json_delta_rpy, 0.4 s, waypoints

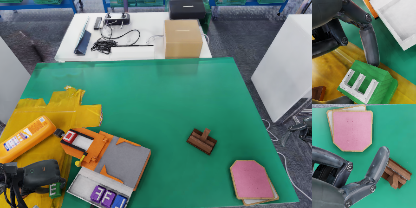R 291 -343 354, -47 53 -70, 88 31 -35, 62, tips 90 120 71, 58 148 148, 33 95 74, 11 104 76, -11 113 68. L 299 335 23, -13 -4 -99, -25 97 -1, 35, tips 49 -125 94, 4 -136 149, -10 -96 73, -31 -98 75, -50 -97 68. Camera 153 -23 734, 59 -2 -81, -2 -100 1

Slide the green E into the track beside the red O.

{"right": {"position": {"x": -0.1, "y": 0.2, "z": -0.1}, "rotation": {"roll": -0.1, "pitch": 0.0, "yaw": 0.0}, "thumb": {"thumb_x": 1.3, "thumb_y": -1.1, "thumb_z": 0.6}, "index": {"index_x": 0.1, "index_y": 0.3, "index_z": 0.0}, "ring": {"ring_x": 0.0, "ring_y": 0.0, "ring_z": -0.1}}, "left": {"position": {"x": -0.8, "y": 1.2, "z": 7.2}, "rotation": {"roll": -0.1, "pitch": 0.2, "yaw": 36.9}, "grip": 0.00, "index": {"index_x": 0.0, "index_y": 0.2, "index_z": -0.1}}}
